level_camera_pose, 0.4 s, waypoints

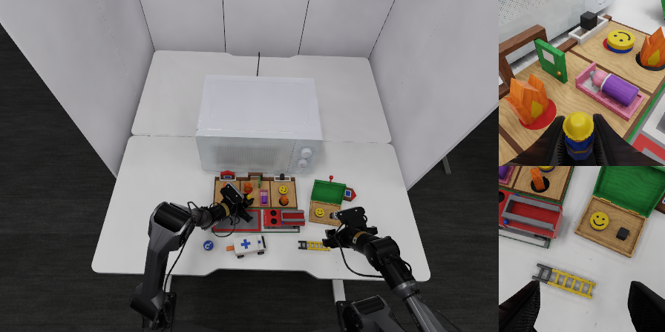R 301 881 308, -13 84 52, 97 0 25, 67. L 22 1032 487, 66 49 57, 66 0 -75, 20. Camera 1073, 2 85 52, 100 -2 0
R575720327487584552597500525067 L505758372566549557566500425020

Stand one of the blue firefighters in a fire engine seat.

R575720327486584552597501524068 L514745366571544555560503420007
